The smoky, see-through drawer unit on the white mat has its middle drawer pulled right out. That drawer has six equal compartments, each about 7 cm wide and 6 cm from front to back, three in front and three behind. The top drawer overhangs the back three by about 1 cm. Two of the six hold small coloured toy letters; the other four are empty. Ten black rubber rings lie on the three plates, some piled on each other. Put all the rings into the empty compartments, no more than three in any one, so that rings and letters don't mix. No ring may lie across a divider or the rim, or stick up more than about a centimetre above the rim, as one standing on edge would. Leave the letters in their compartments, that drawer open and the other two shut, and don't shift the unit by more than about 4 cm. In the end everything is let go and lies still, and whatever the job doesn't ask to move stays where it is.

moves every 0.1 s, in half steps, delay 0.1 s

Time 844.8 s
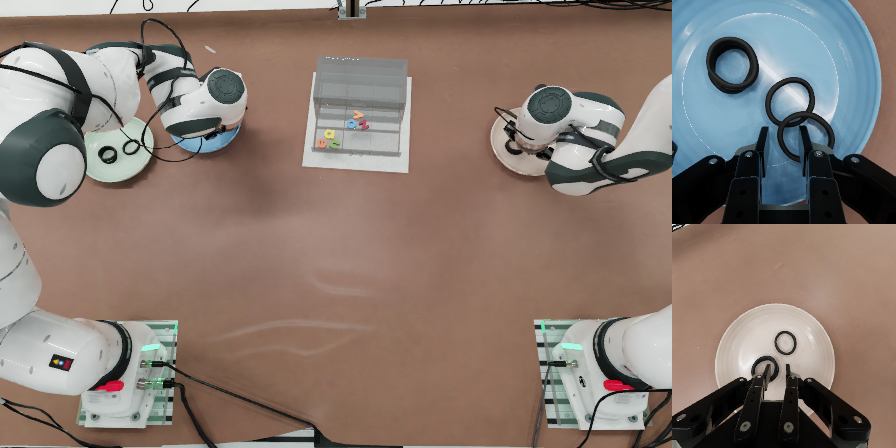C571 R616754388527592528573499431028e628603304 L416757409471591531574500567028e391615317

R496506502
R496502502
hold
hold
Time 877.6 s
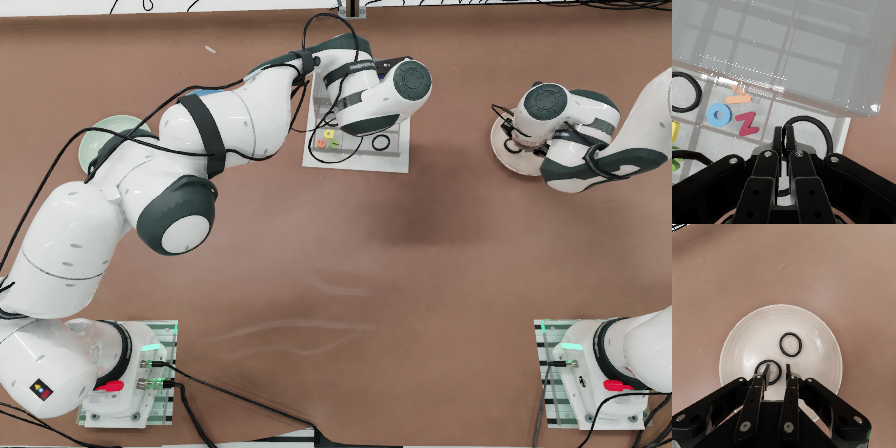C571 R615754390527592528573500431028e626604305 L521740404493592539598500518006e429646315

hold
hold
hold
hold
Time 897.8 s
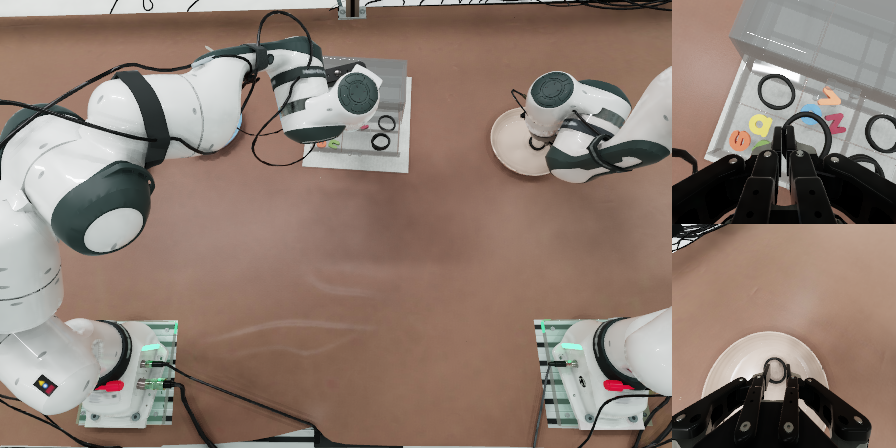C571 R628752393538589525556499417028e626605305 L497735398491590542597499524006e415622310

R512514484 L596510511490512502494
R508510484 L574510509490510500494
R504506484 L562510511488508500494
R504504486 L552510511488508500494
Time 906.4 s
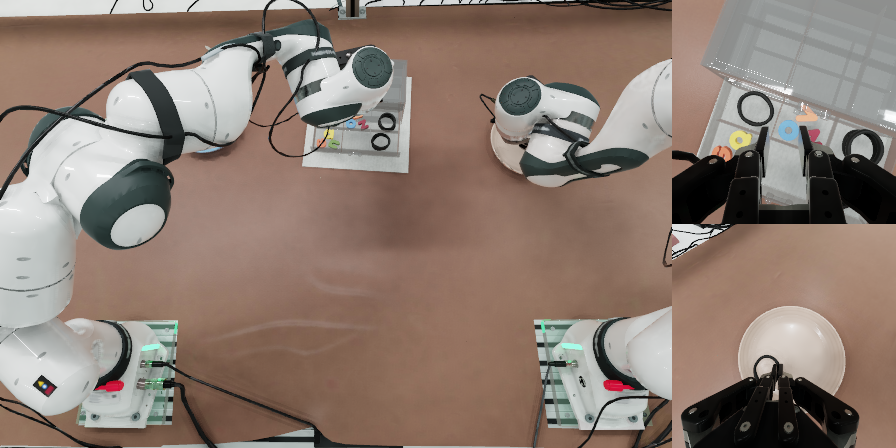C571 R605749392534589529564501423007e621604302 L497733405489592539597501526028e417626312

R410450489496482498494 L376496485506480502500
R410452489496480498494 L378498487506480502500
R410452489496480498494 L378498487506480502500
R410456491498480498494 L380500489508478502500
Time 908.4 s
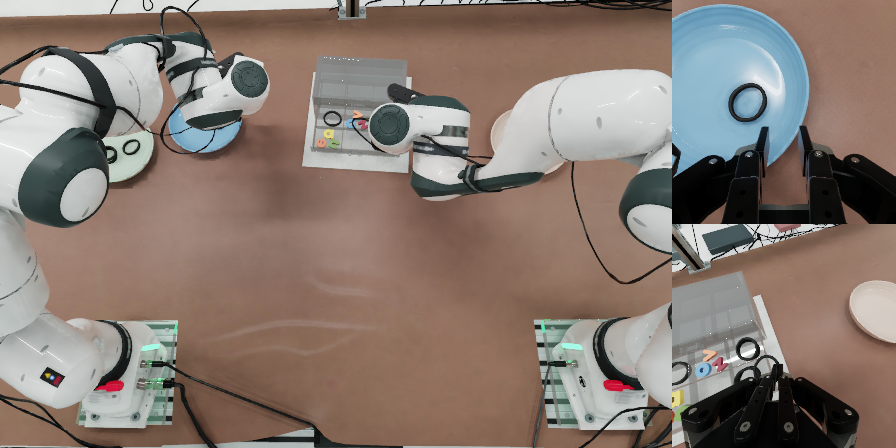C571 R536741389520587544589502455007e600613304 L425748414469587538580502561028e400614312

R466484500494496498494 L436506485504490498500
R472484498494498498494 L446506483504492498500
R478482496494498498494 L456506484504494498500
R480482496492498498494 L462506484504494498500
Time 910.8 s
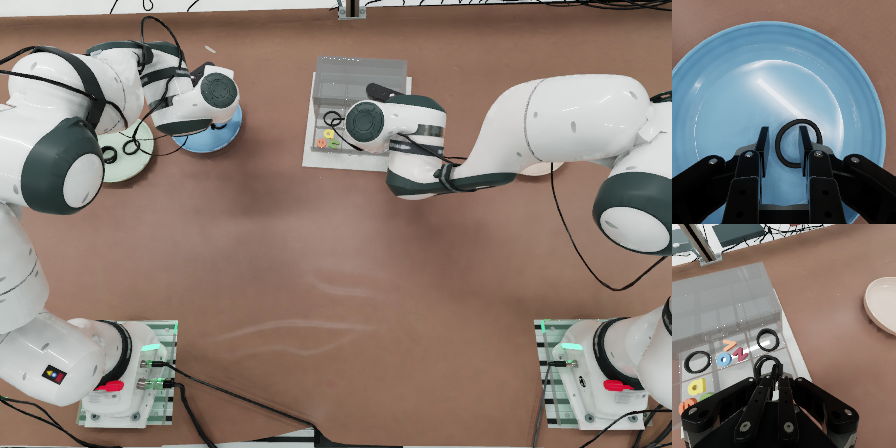C571 R526742390520588543590501457006e595618306 L408755414467586538576500565028e396615315

R508492496 L498492496
R508492496 L500492498
R508494496 L502490498
R508494496 L500490498
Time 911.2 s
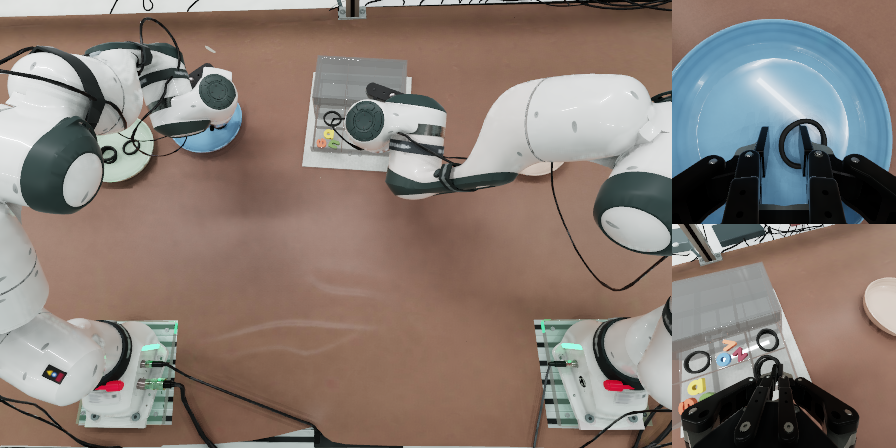C571 R526741390520588543590500457006e595618306 L408755414467586538576500565028e396615315

R506498496 L500490498
R506500494 L500490498
R506502494 L500490498
R506502494 L500490498
R506502494 L500490498
R506502494 L500492498
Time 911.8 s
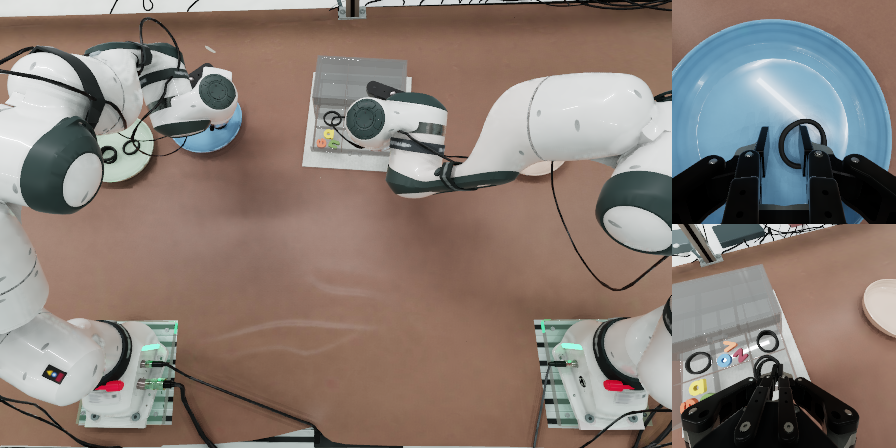C571 R527741390520588542590500457006e596617306 L408755414467586538576500565028e396615315

R504502494 L500494498
R504500494 L500496496
R502500496
hold
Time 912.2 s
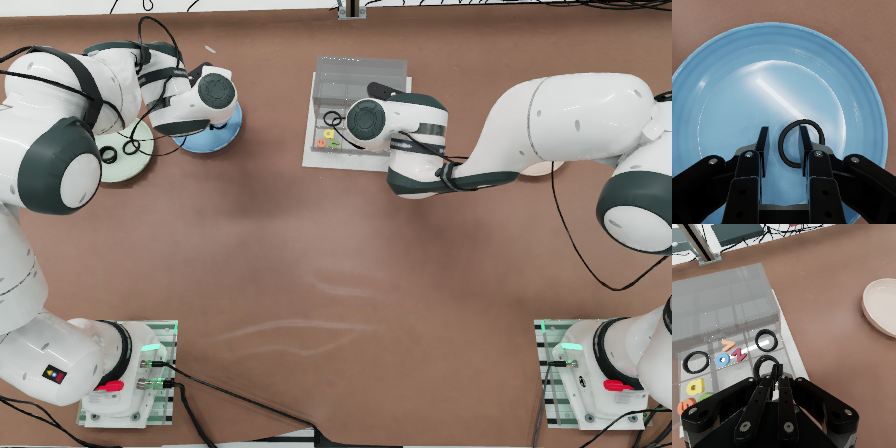C571 R527741390520588542590500457006e596617306 L408754414467586538576500565028e396614314

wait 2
R498504500 L500506498
R496508500 L500512498
R494508502 L502512498
R494512502 L502518500
R494516504 L502522502
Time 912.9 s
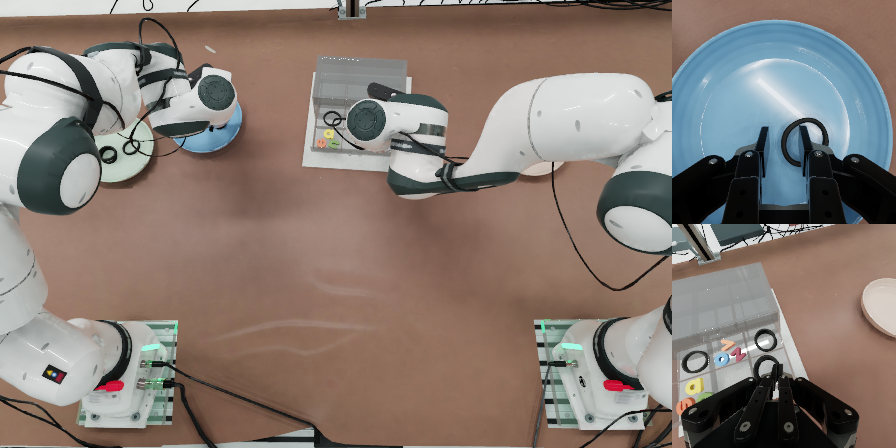C571 R527741389520588542590500457006e596617306 L407755413467586538576500565028e396614314

R492518506 L504524504
R492520506 L504526504
R492522508 L504528506
R492522508 L504528508
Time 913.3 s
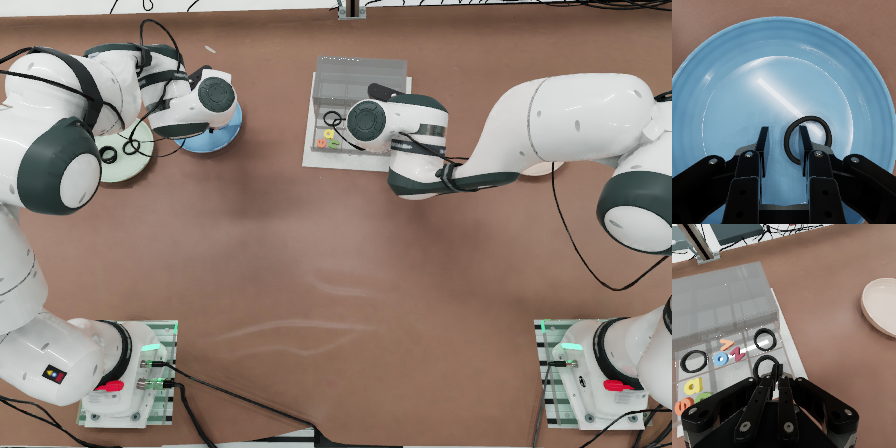C571 R527742389521588542590499457006e596617306 L407755412467586538576500565028e396614314

R490520508 L504526510
R490518510 L504524510
R490516510 L506520512
R490516510 L506520512
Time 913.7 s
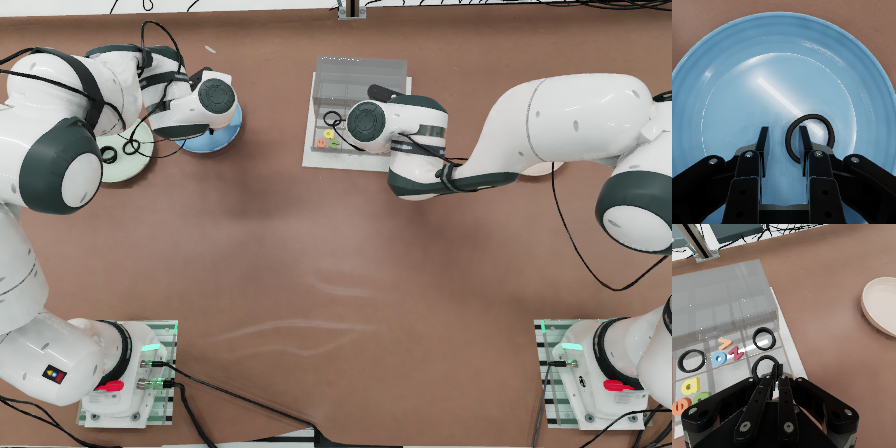C571 R528742389521589541590499457006e596618306 L407756412467586538576500565028e396615315

R490516510 L506520512
R490516510 L506520512
R490516510 L506520512
R490514510 L506520512
R490510512 L504518512
R492504514 L504512514
R492500514 L504506512
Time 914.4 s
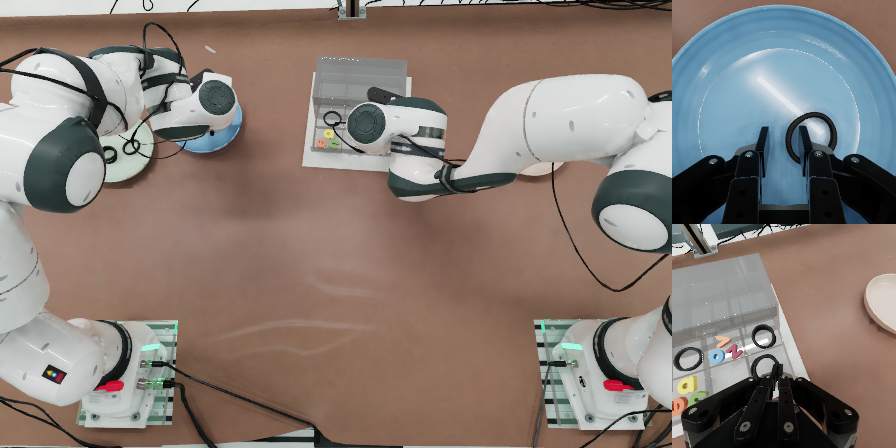C571 R527745389520589541590499457006e595618306 L407758412467587538576500565028e397616316

R492498512 L504500510
R494498512 L504498510
R494498510 L504496508
R494498510 L504498508
R494498510 L502498508
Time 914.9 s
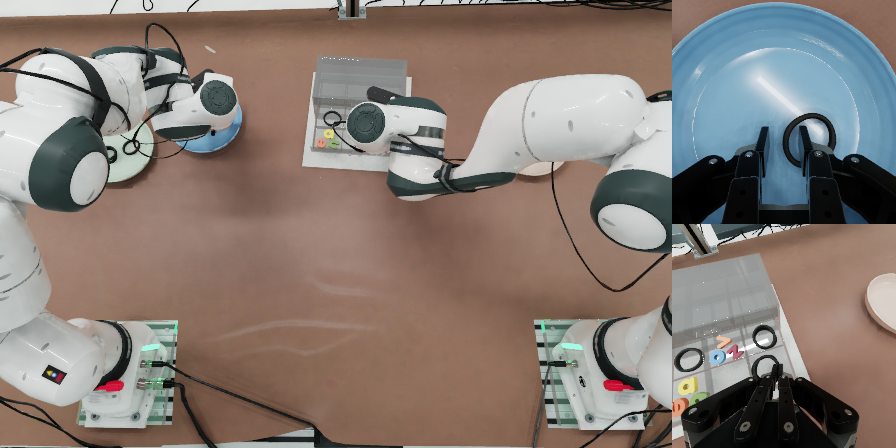C571 R527744389520589541590499457006e595619307 L407759412467587538576500565028e397616316

R496498508 L502498508
R498500506 L502498508
L502498506
L504498506
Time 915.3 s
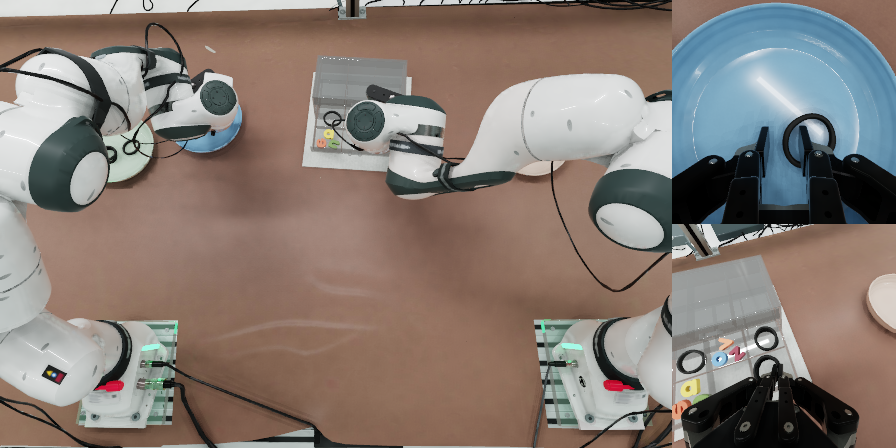C571 R526744390520589541590500457006e595619307 L408759413467587538576500565028e397616316

L502498506
L502500506
L502500506
L502500504
L502500504
L502500504
L500500504
L500500504
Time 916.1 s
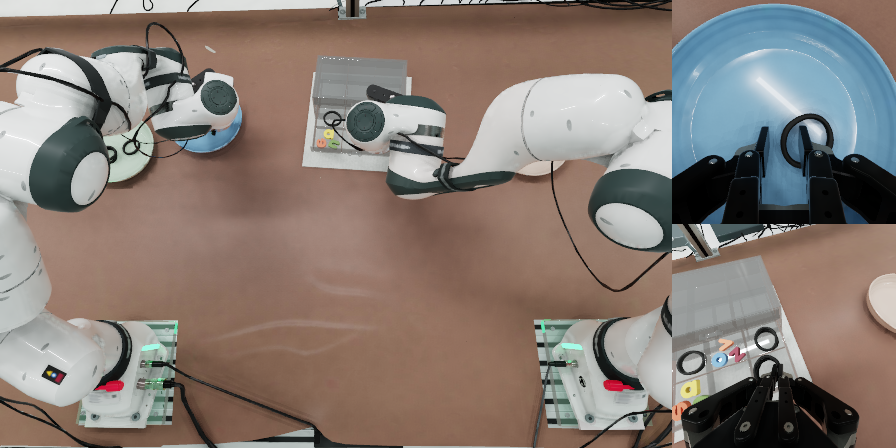C571 R526744390520589542590500457006e595619307 L408758413467587538576500565028e397616316

hold
hold
hold
hold
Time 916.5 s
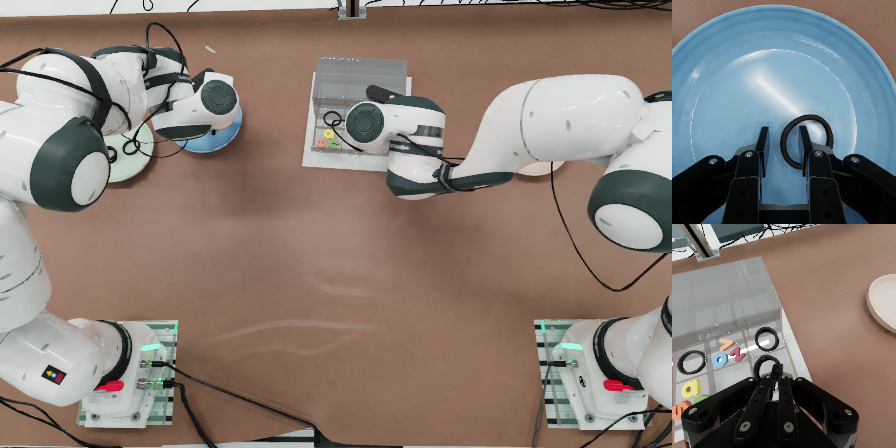C571 R526744390520588542590500457006e595619307 L408759413467586538576500565028e397617316

hold
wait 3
R500500498500500500514 L500500500498500500472
R500500500500500500511 L500500500498500500472
R500500500500500500511 L500500500498500500475
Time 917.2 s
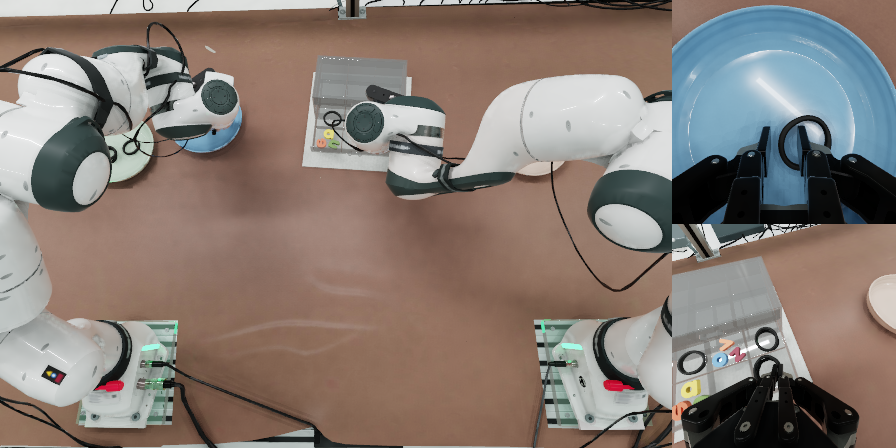C571 R526744390520588542590500457015e595619307 L408758413467586538576500565009e397617316

L500500498498500500491
R496488494 L500500498498500500493
R494478488 L498500498498500500493
R496454478 L500488498498500500493
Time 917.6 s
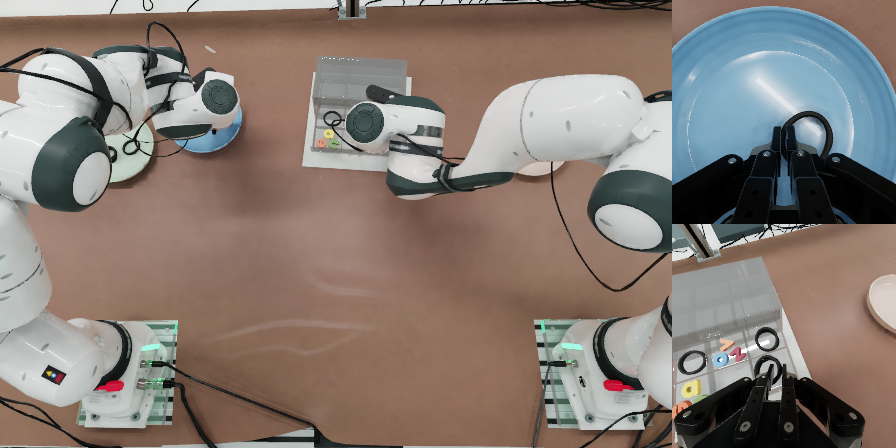C571 R526744390520588542590501457017e595619306 L408758413467586538576500565008e397617316

R504434466 L500474498
R534422464492502500500 L514454496
R564420463486502502500 L526434490
R594430461476502506540 L550424481496506500493
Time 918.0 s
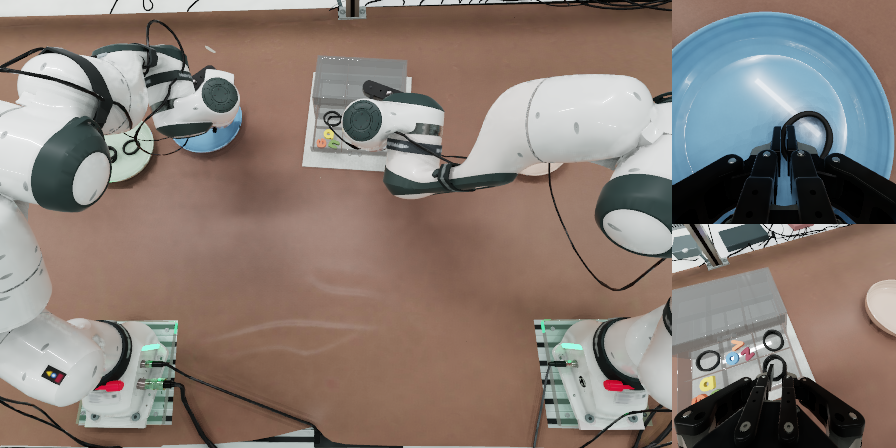C571 R525736390519588543590502457017e598615304 L409756415467586539576499565008e397616315

R612438463472500508540 L566420473494512500493
R618446467468498510540 L578426467492516500493
R612452467468498514540 L580434463492518500493
R606456467468496514540 L580442461490520500493
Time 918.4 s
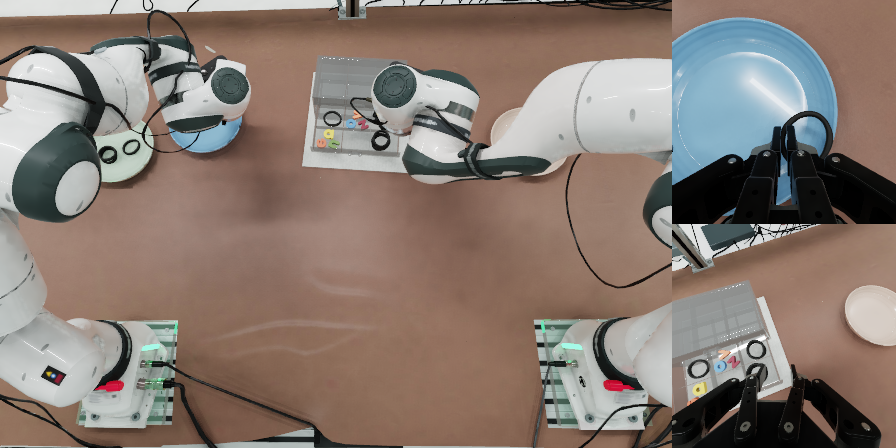C571 R538729390517593534589500455050e606608301 L420748414470586541579498561008e397613312

R602458467470496514532 L580448463490522500493
R600462467474496514519 L580452465490524500493
R598466467476496514506 L580454467490524500493
R590472465482496510500 L582454469490526500493
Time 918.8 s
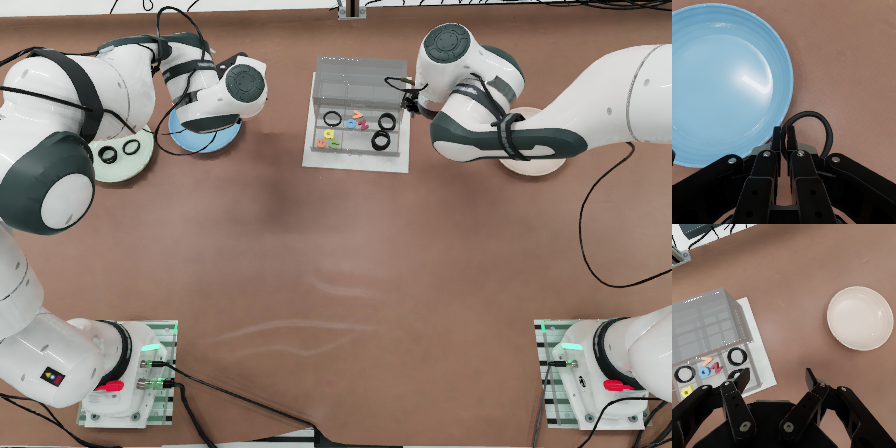C571 R552724390512597522589499455088e615603298 L433742411476588542585498553008e398611309

R582478463488496508500 L584456469490526500493
R562484463492496506500 L584458471490526500493
R544488460494496506500 L584460471490526500493
R526490464494496506500 L586462473490526502493
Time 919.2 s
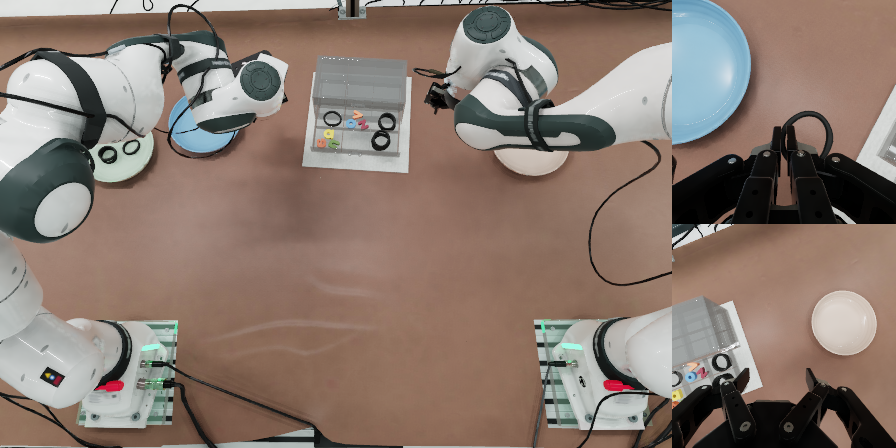C571 R564722390510598518589499455088e620600294 L447738409483589542591498542008e400610307

R514492468496496506500 L588466475490526502493
R508492472496496506500 L590472477490526502493
R506492474496496506500 L592478479490526502493
R506492474494496504500 L594490485490524502493
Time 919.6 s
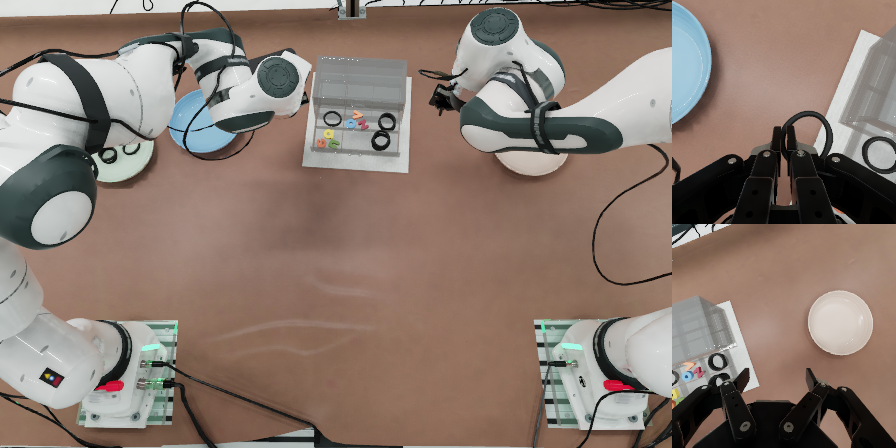C571 R566721389510598517589499455088e621599293 L461734406488590542595499530008e401610306

R506492474494496504500 L594500491490522500493
R506492476494496504500 L568506495490516500493
R506492476494496504500 L562514499490512502493
R506492476494496504500 L554516501490510502493
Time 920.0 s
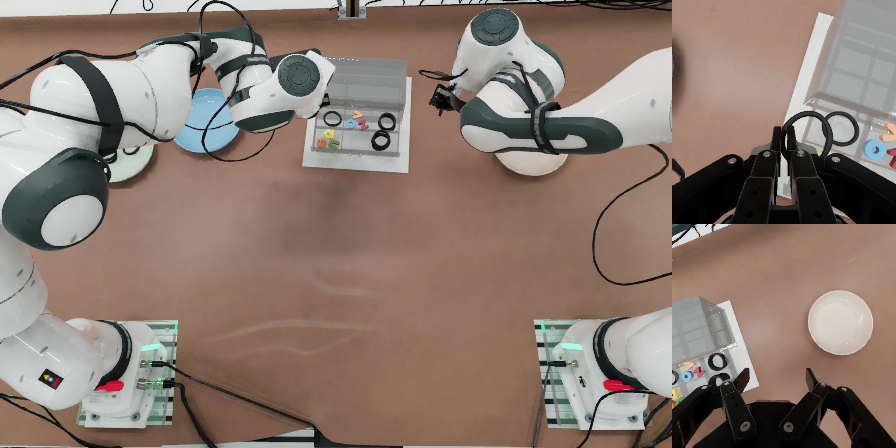C571 R566722389510598517589499455088e621599293 L473733404492591541598499521008e404613308

R506492476496496504500 L546512500492510502493
R506492476496496504500 L544514502492508502493
R508492476496496504500 L538514502492506502493
R506492478496498504500 L532512500494506502493
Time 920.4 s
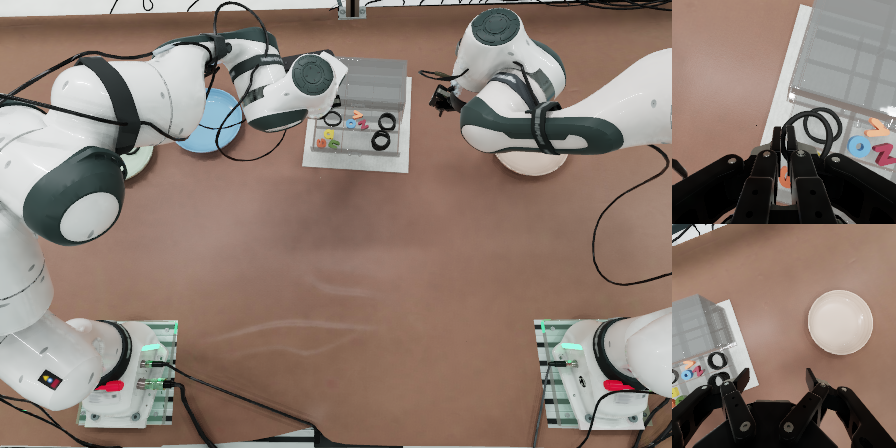C571 R566721388509598517590499455088e621599292 L479735406493591540598499518008e407616310

R506492480496498504500 L528512500494504500493
R504494482 L524512500494504500493
R504494482 L520512502494504502493
R504494482 L514508500494504502493
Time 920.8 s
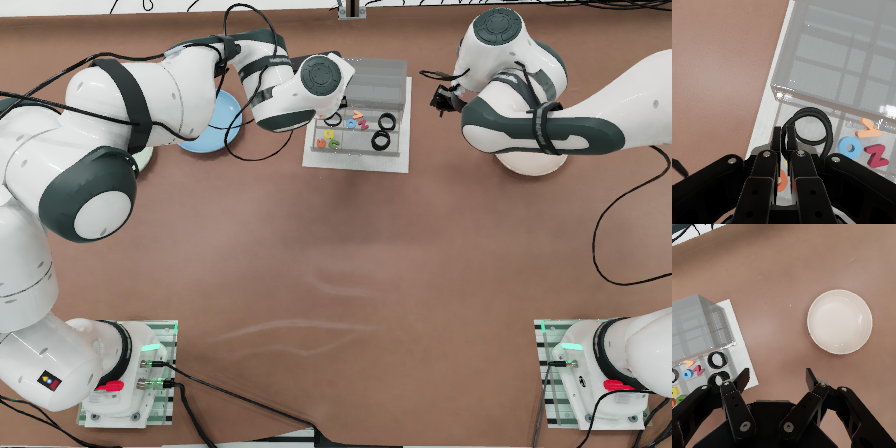C571 R566721388509598517589499455088e621599292 L483737406494591540598499517008e409619312

R504494482 L512508502494504502493
R504494482 L512510502494504502493
R504494484 L510506500494504502493
R504496488 L508504498494504502493
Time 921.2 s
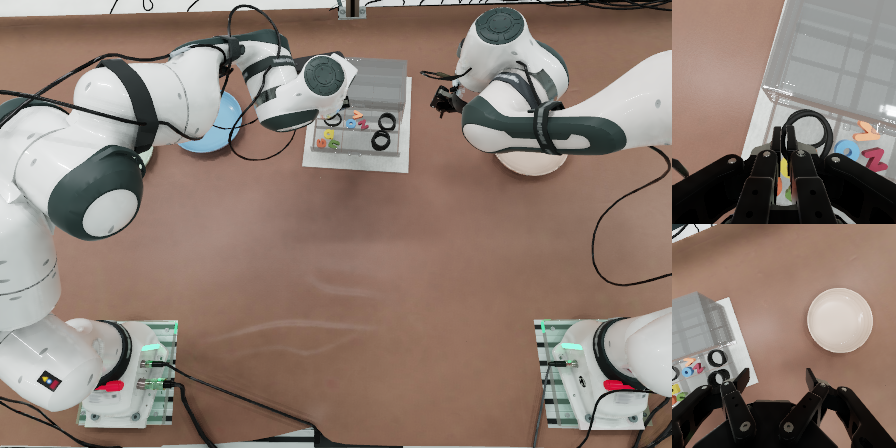C571 R566721387508598516590500456088e621598291 L484739407494591540598499517008e410621313

R502498492 L506502496494504502493
L506498496494504502493
L506498494494504502493
R498502502 L504496494494502502493
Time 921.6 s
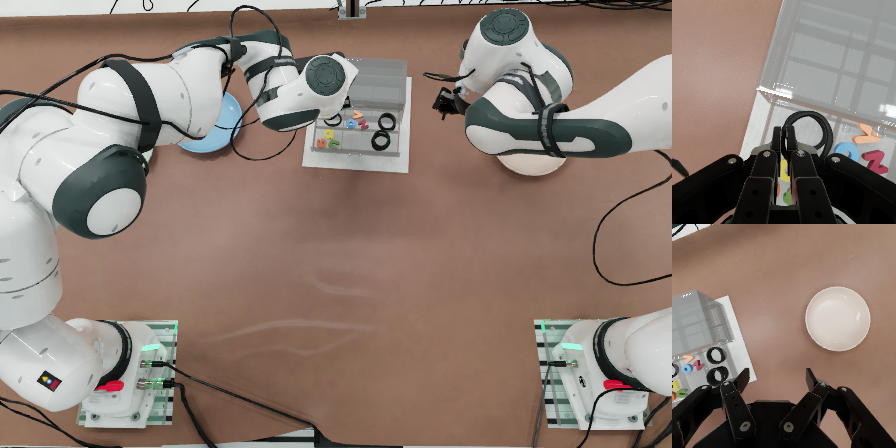C571 R567720385508598515590500456088e622598290 L485740408494592540599499517008e411622314

R498502504 L504496494494502502493
R498502504 L504498492494502502493
R498502504 L504498492494504502493
R498502504 L504498492494504502493
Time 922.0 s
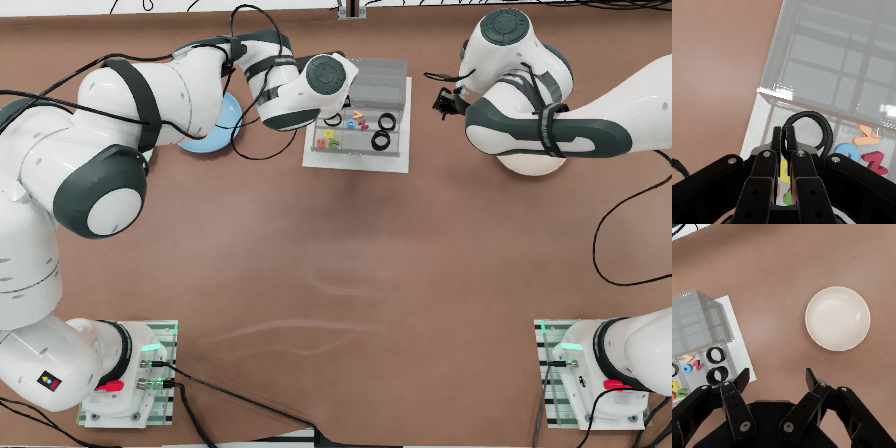C571 R567720385508598515590500456088e622598290 L485740408493591540598500517008e411622314

R498502504 L504498492494504502493
R498502504 L504498492494504500493
R496502504 L504498492494504500493
R496502504 L504498492494504500493
R496502504 L504498492494504500493
R496502504 L504498492494504500493
R496502504 L504496494
R498502502 L502496496
R498502502 L500496496
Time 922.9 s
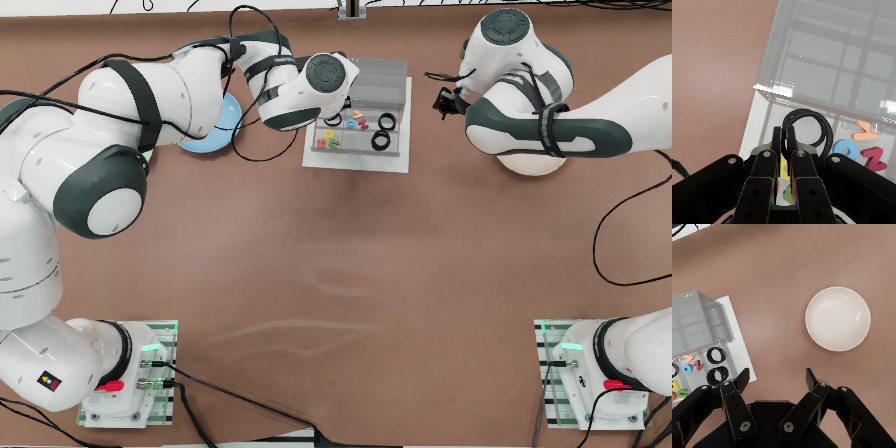C571 R567720385508598516590500456088e622598290 L485740408494592538599500516008e411622314

R498502502
R498502502
R498502502
R498502502 L500498496
R498502502 L500498494
L502496494
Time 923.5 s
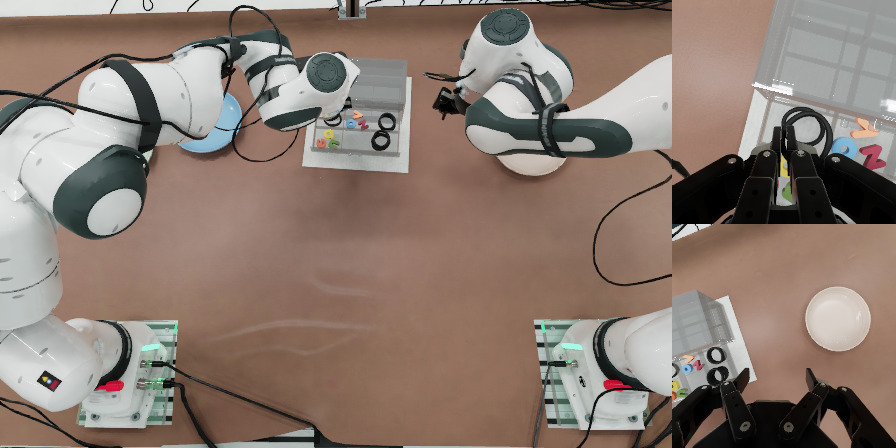C571 R567720385508598516590500456088e622598290 L486740407494592538599500516008e411622314

L500496494
L500504500
L498510504
L498516508
L500522510
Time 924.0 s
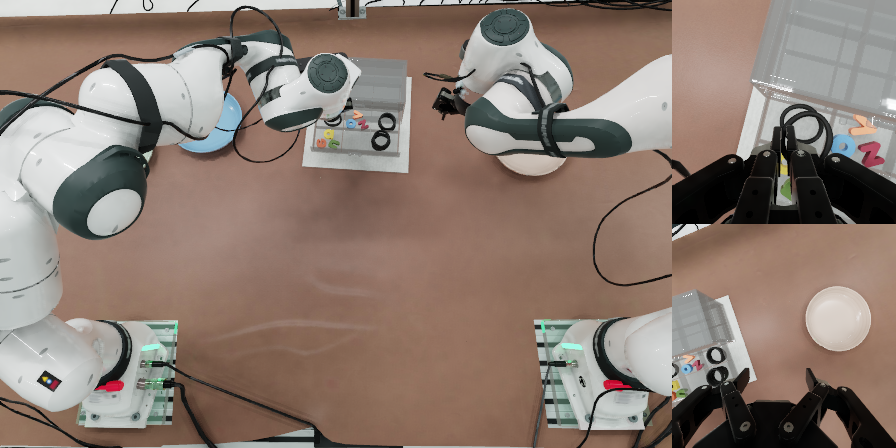C571 R567721385508599515590500456088e622598290 L486740407494592538599500515008e411622314

L500522514
L502522516
L502520518
L502516518
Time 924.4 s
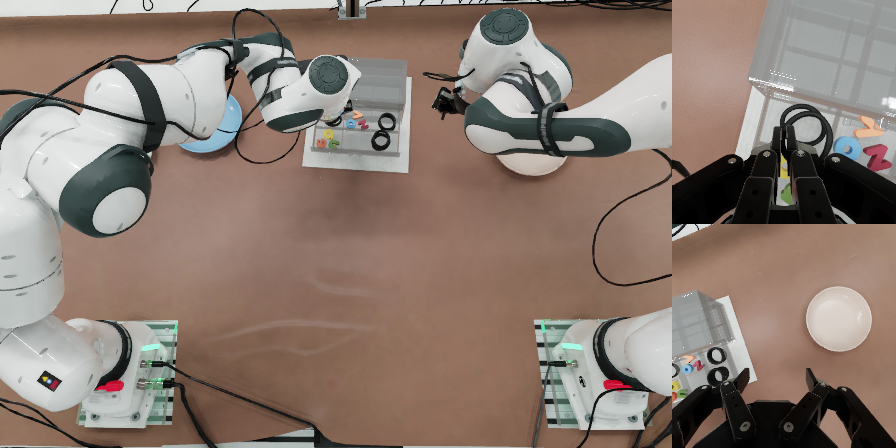C571 R567721386507599516590500456088e622598290 L486743407494593537599500516008e412624315

L500514516
L500512514
L500508514
L500506512
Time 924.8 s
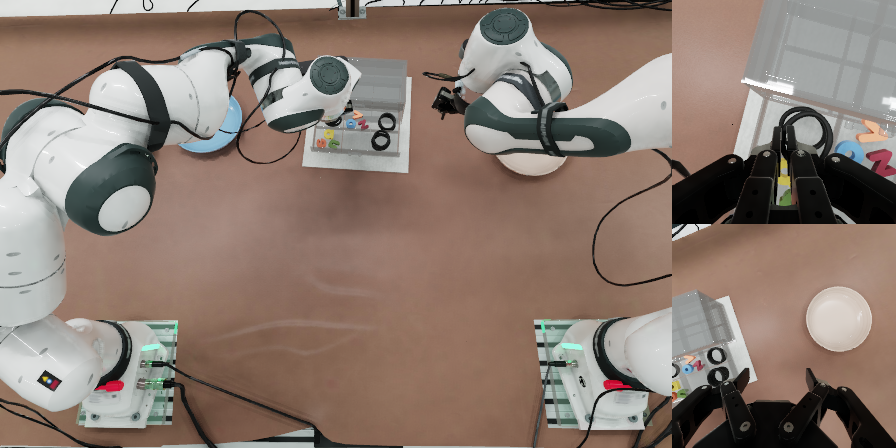C571 R567721386507599516590500456088e622598290 L486745408494593536599501516007e412625316

L500504512
L500502512
L500502510
L500502510
L500504510
L500504510
L500504510
L500502510
L500502510
L500502510
L502502510
L502502508
L502502508
L502502506
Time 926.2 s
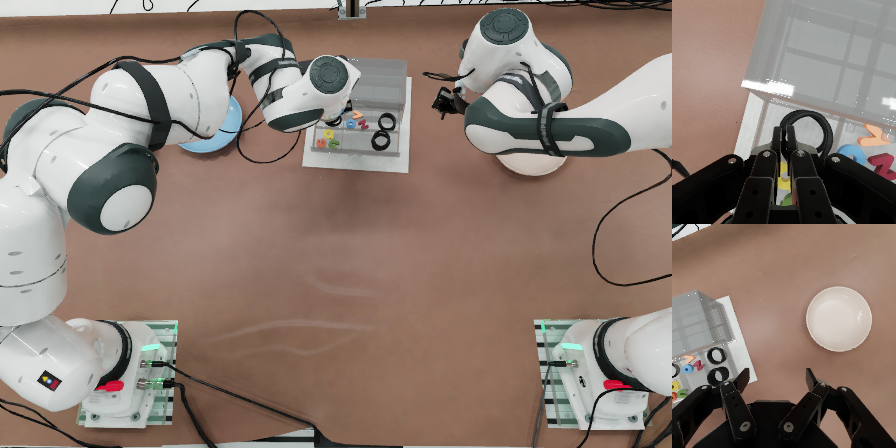C571 R567721386507599515590500456088e622598290 L486745408494593537599500516007e412626316

L502502506
L502500506
L502500506
L502500506
L502500506
L502500506
L502502504
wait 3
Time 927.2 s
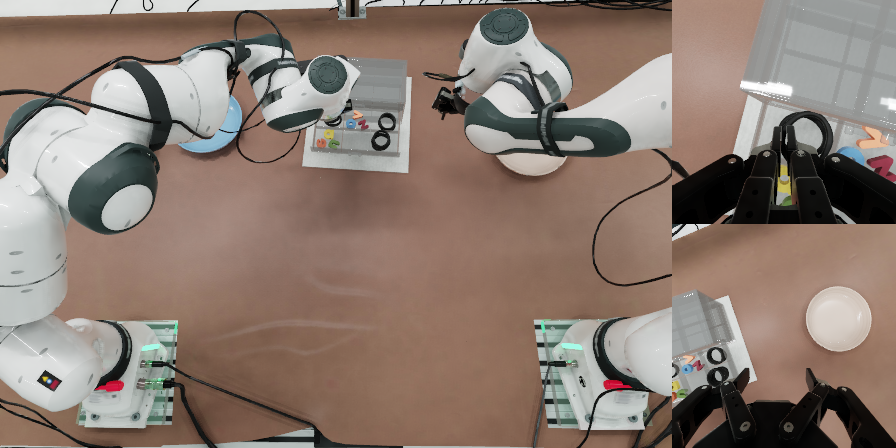C571 R567721386508599515590500456088e622598290 L486745409494593537599500516007e412626316

hold
hold
hold
hold
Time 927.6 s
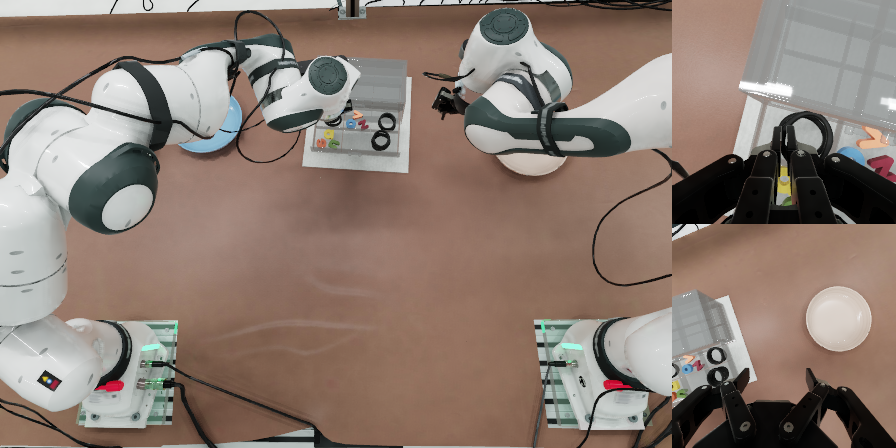C571 R567721385508599515590500456088e622598290 L486745409494593537599500515007e412626316

hold
L500500500502498500514
L500500500502498500510
L500500500500498500510
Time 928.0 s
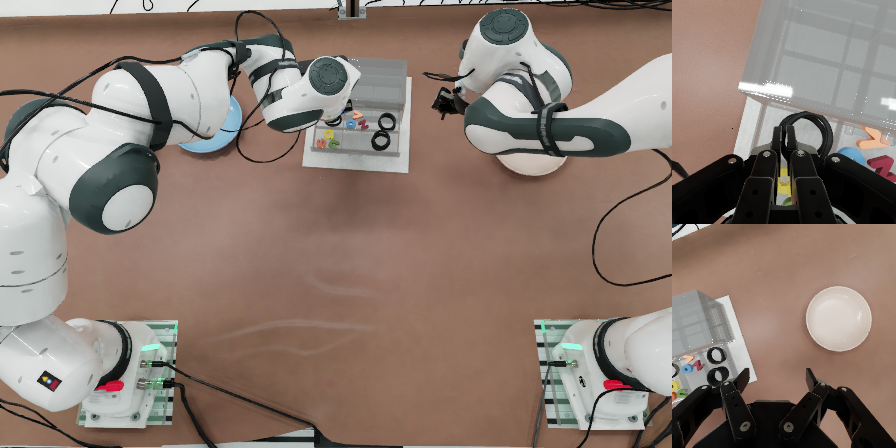C571 R567721385508599515590500456088e622598290 L486745409494592538599500515019e413626316

hold
L500488494
L500476488
L494456478
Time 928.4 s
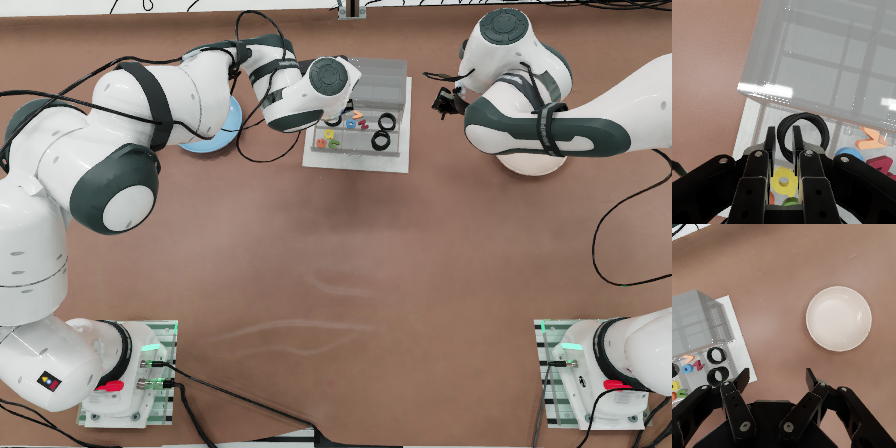C571 R567721385508599515590500456088e622598290 L486745409494592538599500515017e413626316

L486436468
L456436462498502502500
L422446453496506502500
L393464449494510502511
